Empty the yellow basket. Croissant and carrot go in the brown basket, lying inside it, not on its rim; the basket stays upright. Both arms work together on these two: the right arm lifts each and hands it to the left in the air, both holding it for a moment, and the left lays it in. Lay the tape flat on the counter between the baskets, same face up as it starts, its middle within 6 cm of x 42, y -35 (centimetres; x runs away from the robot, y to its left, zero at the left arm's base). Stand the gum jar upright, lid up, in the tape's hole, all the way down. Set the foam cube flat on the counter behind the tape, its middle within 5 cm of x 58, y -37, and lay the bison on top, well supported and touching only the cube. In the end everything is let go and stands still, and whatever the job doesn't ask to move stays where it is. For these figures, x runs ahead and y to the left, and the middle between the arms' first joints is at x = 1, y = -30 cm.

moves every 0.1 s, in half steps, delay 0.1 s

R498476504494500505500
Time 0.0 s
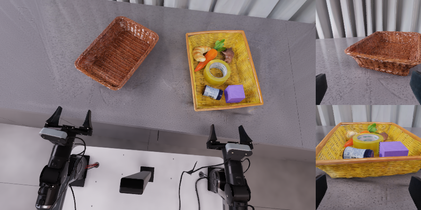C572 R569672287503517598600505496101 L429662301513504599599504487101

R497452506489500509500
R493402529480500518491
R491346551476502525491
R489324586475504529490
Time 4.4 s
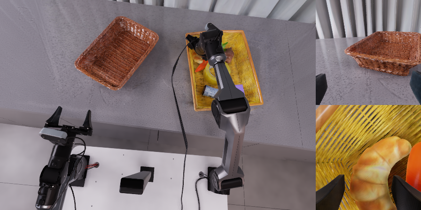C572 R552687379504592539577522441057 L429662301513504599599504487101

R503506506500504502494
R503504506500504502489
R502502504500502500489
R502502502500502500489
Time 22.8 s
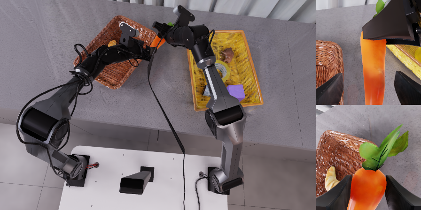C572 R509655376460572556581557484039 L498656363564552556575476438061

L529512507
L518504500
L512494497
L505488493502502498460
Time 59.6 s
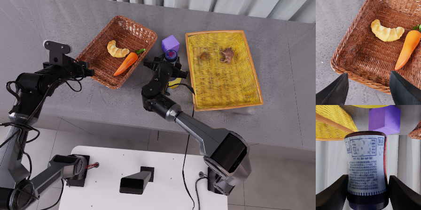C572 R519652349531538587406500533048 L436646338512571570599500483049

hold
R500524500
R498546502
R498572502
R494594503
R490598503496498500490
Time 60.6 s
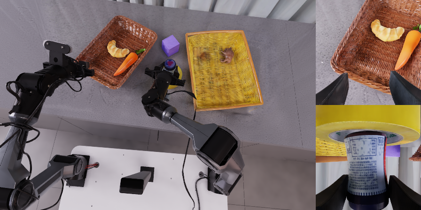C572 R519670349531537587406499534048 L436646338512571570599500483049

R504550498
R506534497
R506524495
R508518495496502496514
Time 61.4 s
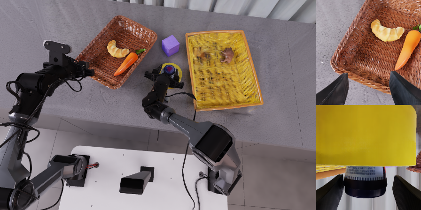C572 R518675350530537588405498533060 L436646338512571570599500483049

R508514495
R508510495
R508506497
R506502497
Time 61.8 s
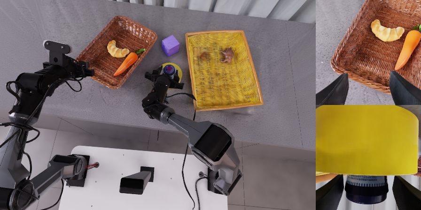C572 R519677349530538587406500533060 L436646338512571570599500483049

hold
hold
hold
hold
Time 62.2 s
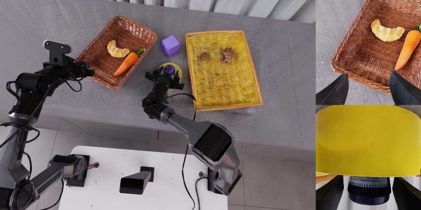C572 R520677349531538587406500534060 L436646338512571570599500483049

hold
R495482490
R492462479
R493430467501502506500
R494402458503506514500
R522410480504522536509
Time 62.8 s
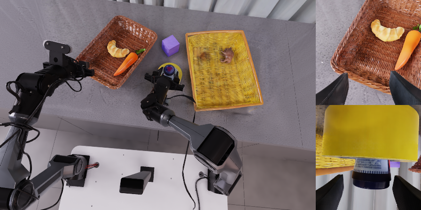C572 R519672345533539586406501535060 L436646338512571570599500483049

R546432499503536554509
R562460520503546566511
R571474529505552572507
R568478533510552575510
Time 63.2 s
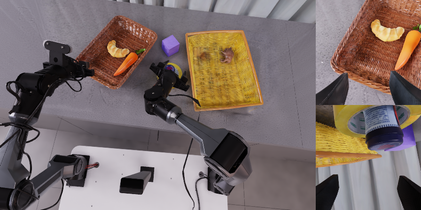C572 R526663344539548578419478554073 L436646338512571570599500483049

R564478532512550577507
R558478534516548577510
R550478535520548578507
R544482538524546578508
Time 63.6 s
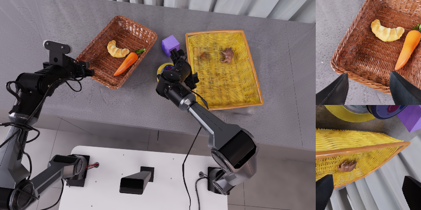C572 R539662347544561566454452575086 L436646338512571570599500483049

R538484542526546580505
R535488545530546579500
R531488549534546579500
R529490551536548579500
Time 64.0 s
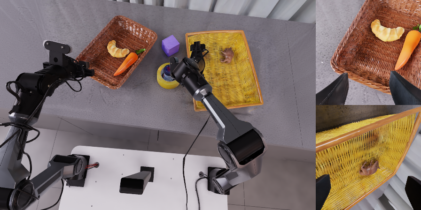C572 R550664349542571556500438578092 L436646338512571570599500483049

R530490555540548578500
R530490555542550578500
R530490555544550576500
R534494553544552576500
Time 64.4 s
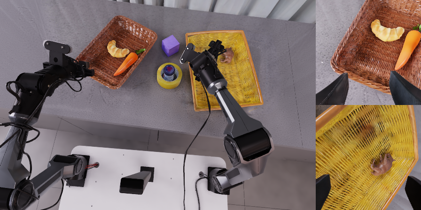C572 R560666353536577553547436561092 L436646338512571570599500483049

R536496553544552576500
R537498552546554576500
R537496552548554574500
R539494550549556571500
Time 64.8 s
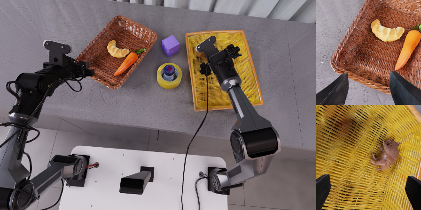C572 R570671356530580552581450530092 L436646338512571570599500483049

R541492550549556571500
R537488548549552567500
R535484547548548561500
R519478546543536548500
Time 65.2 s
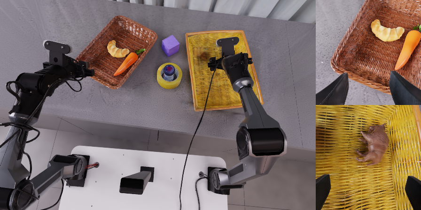C572 R580675357526581553596474491092 L436646338512571570599500483049

R507472546540524538500
R493468545535510527500
R484466544532502519500
R482464544530500515500
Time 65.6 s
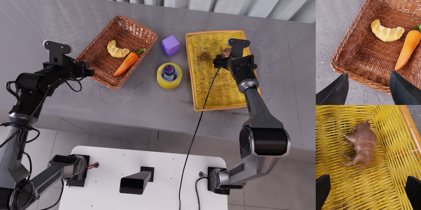C572 R584677358525581554596487475092 L436646338512571570599500483049

R482462544530498515500
R482462544529498513500
R482462544529498513500
R482464540527496511500
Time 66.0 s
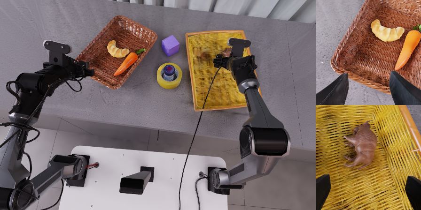C572 R584677359524580555596490474092 L436646338512571570599500483049

R485468534523496508500
R489472527519496504500
R492478521514496503500
R495484515510498501500
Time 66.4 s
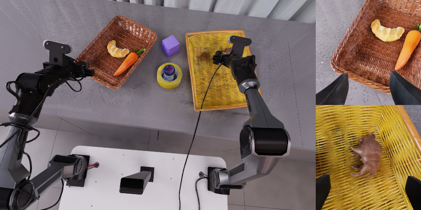C572 R583675362521577561596495473092 L436646338512571570599500483049

R497488508
R498492504
R500494502
R500494502
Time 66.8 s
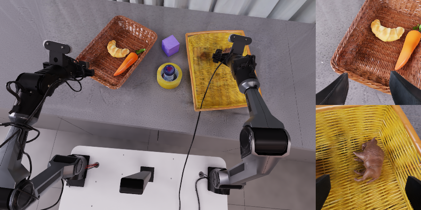C572 R582674363520575563596497473092 L436646338512571570599500483049

R500496502
R500496500
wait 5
R503512512500500500494
R509524525500500500494
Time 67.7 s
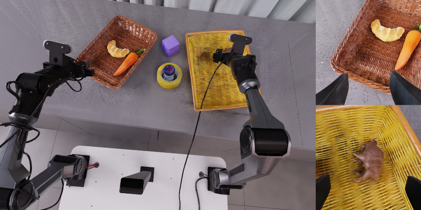C572 R582673363520574564596497474091 L436646338512571570599500483049

R516542541500500498489
R521558550498500498492
R521562550
R519558546
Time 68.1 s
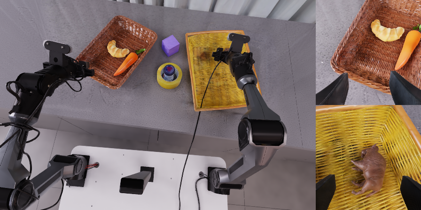C572 R584679370520574564597496474079 L436646338512571570599500483049

R516546537
R513536531
R510526523
R510520519
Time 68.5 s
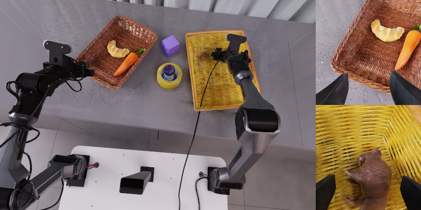C572 R586687375520575563597495475079 L436646338512571570599500483049

R507510511
R507504505
R504498504502500502494
R504498502502500502494
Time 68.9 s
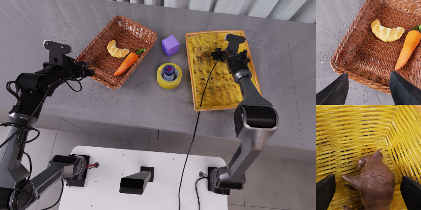C572 R586690377520575563597495475078 L436646338512571570599500483049

R504498502500500500489
R502500500500502500489
R502500500500502502489
R502502498498502502489
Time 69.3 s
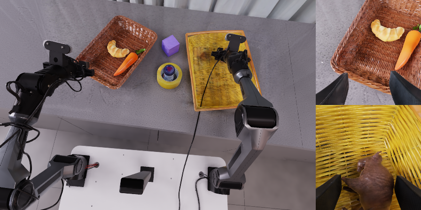C572 R587689378520574564597496475063 L436646338512571570599500483049

R502502498498500500489
R502502498498500500489
R502502498498500500494
R500502498498502500494
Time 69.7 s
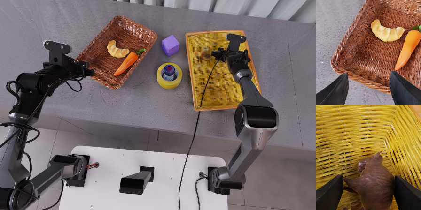C572 R587689378520574564597496475060 L436646338512571570599500483049

R500500498500502500494
R500500498500502500505
hold
hold
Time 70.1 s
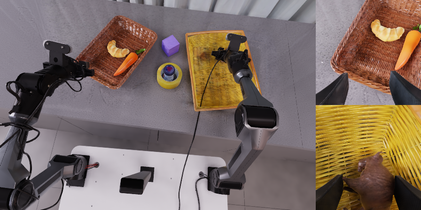C572 R587689378520574564596497474061 L436646338512571570599500483049

hold
hold
hold
hold
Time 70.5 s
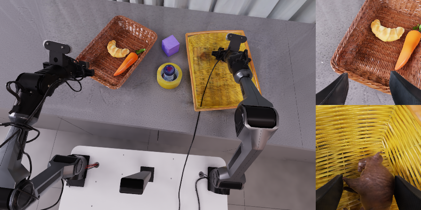C572 R587689378521574564596496473061 L436646338512571570599500483049

R500482496
R499460494
R497426490
R495394490
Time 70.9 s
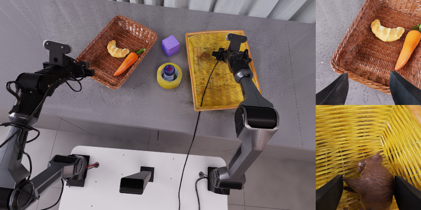C572 R588688376521575562596495473061 L436646338512571570599500483049

R476380502504496502500
R457386510504492504500
R410414527505484506500
R372440541505480508500
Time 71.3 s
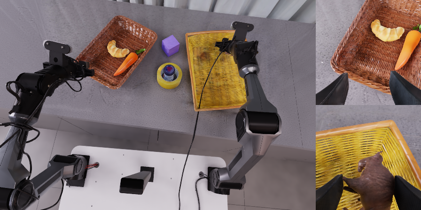C572 R585671378520575563597495475061 L436646338512571570599500483049

R346462546507476507500
R336480545505474508500
R335486535503476510500
R336484529503476510500
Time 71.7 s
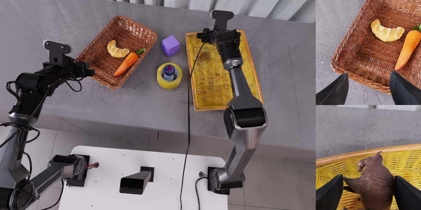C572 R561665385510574567599498488061 L436646338512571570599500483049

R337482515505476512500
R336480507505476512500
R349482497505478512500
R363480494505480510500
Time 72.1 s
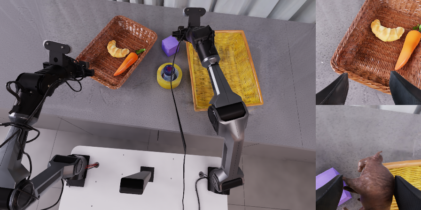C572 R534665388498573568600502501061 L436646338512571570599500483049

R401480492503486510500
R431480493503490508500
R463480494505494508500
R486480499505498506500
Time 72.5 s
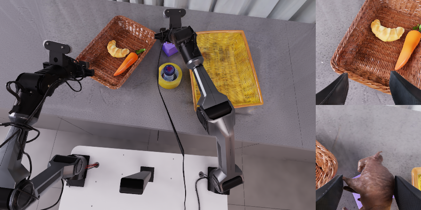C572 R518665386490573567599504510061 L436646338512571570599500483049

R492478501505500506500
R492476501507500505500
R492476501507498505500
R494476501504498504500
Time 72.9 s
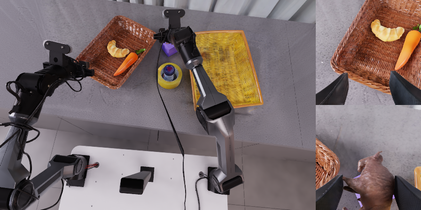C572 R517666386490574567599505509061 L436646338512571570599500483049

R494478503506498503500
R494478501506498503500
R496486500
R498492500
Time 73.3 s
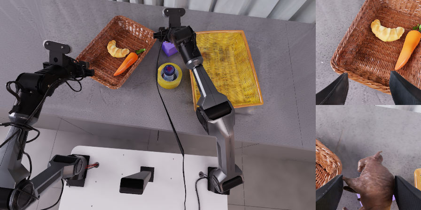C572 R517663386489572568599506509061 L436646338512571570599500483049

hold
hold
hold
hold
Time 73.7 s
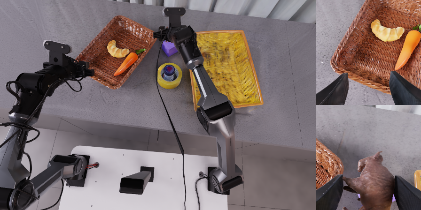C572 R517663386488572569599507510061 L436646338512571570599500483049

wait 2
R500508500496500500500
R498518498492502501500
R498540500490502497500
R500564500487504493500
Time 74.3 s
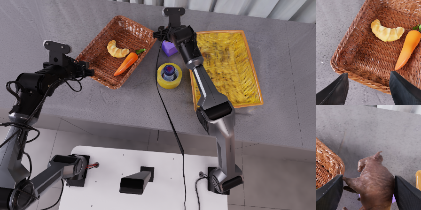C572 R516663386488572568599507510061 L436646338512571570599500483049

R502568502489504493500
R504564502491506493500
R502550502495504494500
R502540504
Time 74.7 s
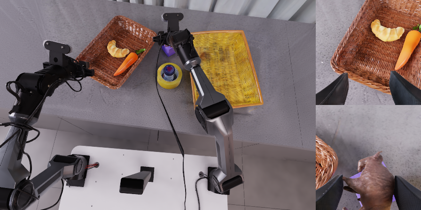C572 R517672386491576565600505508061 L436646338512571570599500483049

R502526502
R504516502
R504510502500502496514
R504506502500502496514
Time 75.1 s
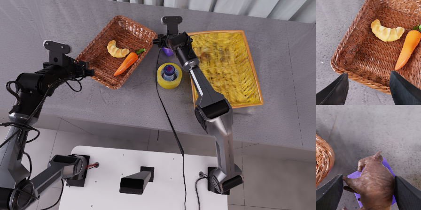C572 R517675386491576565600505508063 L436646338512571570599500483049

R504506502500502496508
R502506500
R502506500
R502506500
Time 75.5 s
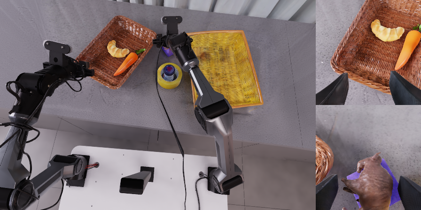C572 R517675386492575565600504508073 L436646338512571570599500483049

R502506500
R502506500
hold
hold
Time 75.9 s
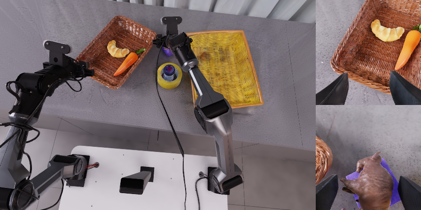C572 R517676386493576565600504507073 L436646338512571570599500483049

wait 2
R503482490
R504466481
R505436467
R506410457
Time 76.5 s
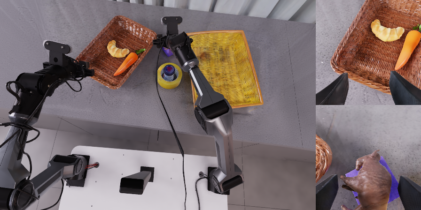C572 R517674385493576564600503507073 L436646338512571570599500483049

R507402451
R505402451
R504424461
R501448470
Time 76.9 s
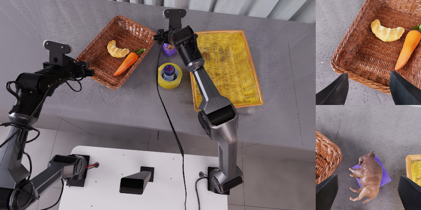C572 R518658379494576565600503506073 L436646338512571570599500483049

R498474482
R497492490
R495498494
R496498496
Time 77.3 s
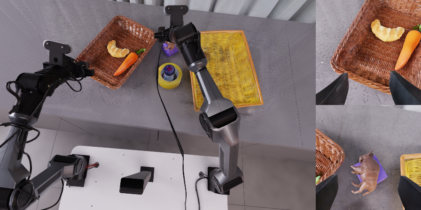C572 R519653376494576565600502506073 L436646338512571570599500483049

R496498496
R496498496
R496498498
hold
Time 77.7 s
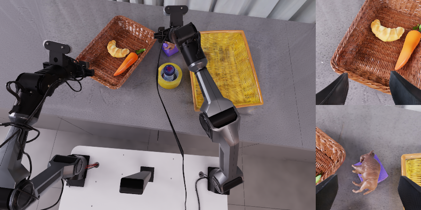C572 R519653376493576565600503507073 L436646338512571570599500483049

hold
hold
hold
hold
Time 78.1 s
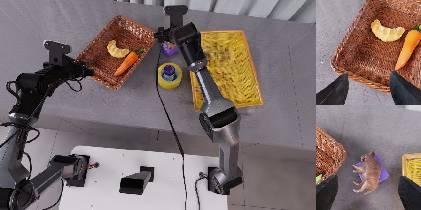C572 R518653376493576565600503507073 L436646338512571570599500483049

hold
hold
hold
hold
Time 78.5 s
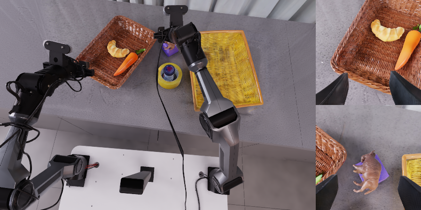C572 R518653376493576565600503507073 L436646338512571570599500483049

hold
hold
hold
hold
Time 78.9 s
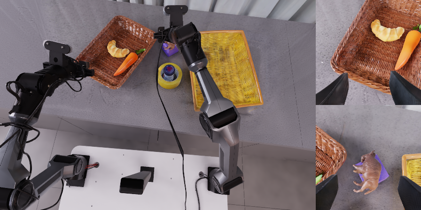C572 R518653376493576565600503507073 L436646338512571570599500483049

hold
hold
hold
hold
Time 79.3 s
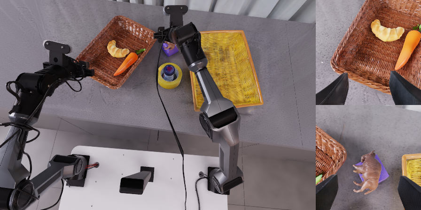C572 R518653376493576565600503507073 L436646338512571570599500483049

done
